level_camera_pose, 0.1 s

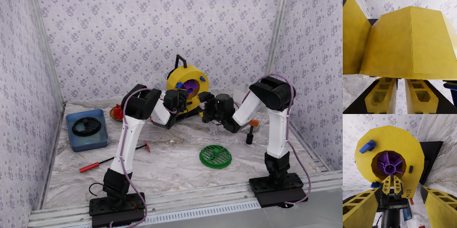R 130 791 1178, -50 16 85, 16 98 -9, 75. L 61 777 1243, 34 3 94, 0 -100 4, 12. Camera 941, 0 58 81, 100 0 0
R533698545450516585516598491075 L515694561534503594500400504012

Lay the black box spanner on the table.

R531691549452505588508600499075 L515692560534501594499400501011
